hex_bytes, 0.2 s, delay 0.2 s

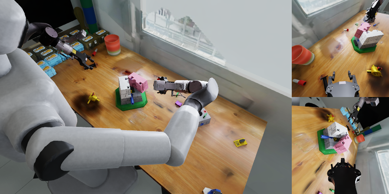R 53 607 566, -69 50 53, 6 -69 73, 0. L -339 621 757, 62 78 13, 10 8 -99, 58. Camera 735, 0 78 62, 100 0 0

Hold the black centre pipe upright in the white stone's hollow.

78489392A88979679EFFF6C873E7AF88786772C2E6
